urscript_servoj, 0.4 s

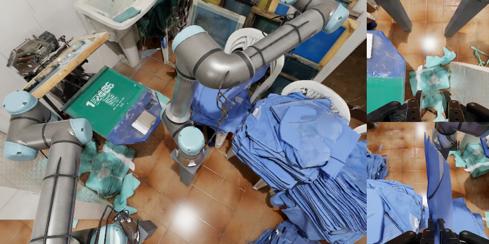R joints -20 -77 69 -63 -98 -21, -77 -745 359, -1 34 -94, 100 4 0, 9. L joints 47 -101 109 -98 -90 -50, 388 72 262, 0 0 -100, -13 99 0, 34. Camera -167 22 1081, 26 -33 -91, -79 -61 0
servoj([-0.3442, -1.3478, 1.1982, -1.0931, -1.7025, -0.3630]) # right
rq_move(229) # right
servoj([0.8285, -1.7580, 1.9066, -1.7155, -1.5705, -0.8706]) # left
rq_move(156) # left

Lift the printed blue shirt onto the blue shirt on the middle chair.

servoj([-0.6315, -1.3227, 1.2085, -1.2422, -1.7005, -0.5277]) # right
rq_move(255) # right
servoj([0.8285, -1.7574, 1.9066, -1.7164, -1.5705, -0.8711]) # left
